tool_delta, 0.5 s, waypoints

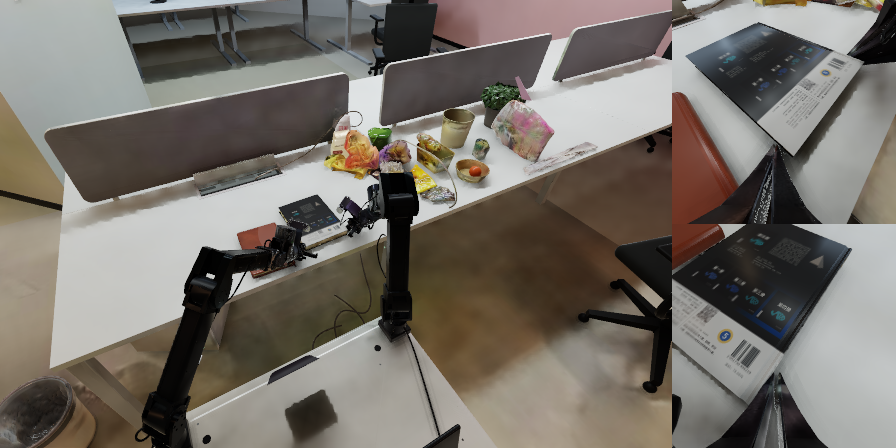R 43 894 942, -59 75 31, 47 1 88, 0. L -123 891 838, 25 60 76, 94 2 -33, 0. Camera 906, 0 68 73, 100 0 0

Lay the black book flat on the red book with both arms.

R454393448517510507500 L496626431473503506500
